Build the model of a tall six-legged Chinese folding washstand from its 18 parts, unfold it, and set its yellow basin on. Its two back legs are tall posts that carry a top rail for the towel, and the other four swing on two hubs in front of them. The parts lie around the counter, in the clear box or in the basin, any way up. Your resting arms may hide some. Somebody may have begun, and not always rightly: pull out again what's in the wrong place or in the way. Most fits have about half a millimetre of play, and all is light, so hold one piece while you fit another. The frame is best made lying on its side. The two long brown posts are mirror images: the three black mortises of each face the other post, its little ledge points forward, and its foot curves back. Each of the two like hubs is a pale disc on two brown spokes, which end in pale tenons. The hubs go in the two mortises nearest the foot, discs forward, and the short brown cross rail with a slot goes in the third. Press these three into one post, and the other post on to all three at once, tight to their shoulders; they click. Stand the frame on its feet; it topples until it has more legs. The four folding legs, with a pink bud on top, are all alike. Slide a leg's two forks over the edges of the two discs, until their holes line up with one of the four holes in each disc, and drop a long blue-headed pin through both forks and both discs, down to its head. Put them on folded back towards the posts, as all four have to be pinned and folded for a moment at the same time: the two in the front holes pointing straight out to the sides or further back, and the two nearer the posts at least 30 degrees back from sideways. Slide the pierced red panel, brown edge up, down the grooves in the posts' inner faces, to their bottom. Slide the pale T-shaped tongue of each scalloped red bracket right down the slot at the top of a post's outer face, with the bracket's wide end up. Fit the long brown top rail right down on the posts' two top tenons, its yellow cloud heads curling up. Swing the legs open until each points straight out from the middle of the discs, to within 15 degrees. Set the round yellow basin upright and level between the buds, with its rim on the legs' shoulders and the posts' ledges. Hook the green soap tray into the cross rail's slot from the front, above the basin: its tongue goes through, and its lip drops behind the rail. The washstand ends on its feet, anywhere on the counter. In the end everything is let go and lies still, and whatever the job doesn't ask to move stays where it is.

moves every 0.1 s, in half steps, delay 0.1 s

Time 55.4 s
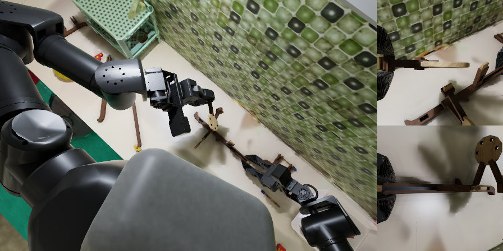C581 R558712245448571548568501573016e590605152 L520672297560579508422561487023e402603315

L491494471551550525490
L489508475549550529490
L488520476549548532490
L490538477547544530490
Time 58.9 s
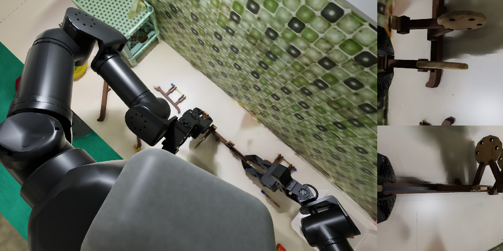C581 R558712245448571548568501573016e590605152 L518690289536585539425502566023e431615319

L478526487497502508490
L478526487497502508490
L478524487497502508490
L478524487497502508490
L478526487497502508490
L478526487495502507490
L480522489495502507490
L482520489495500507490
L484514490498500507490
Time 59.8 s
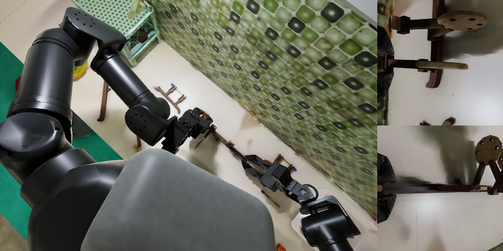C581 R558712245448571548568501573016e590605152 L518690289537585538425502567023e431615319

L488508492498500504490
L492504494
L495500497500500503490
L499498498
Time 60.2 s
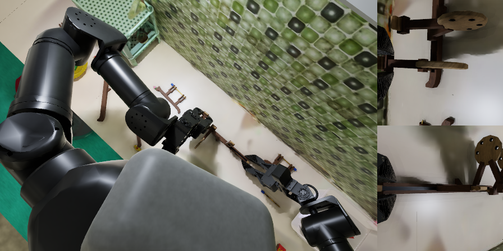C581 R558712245448571548568501573016e590605152 L518690289536585538425502566023e431615319

L500496500500500500490
L502496499
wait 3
L497496497502500496490
L495496497505500493490
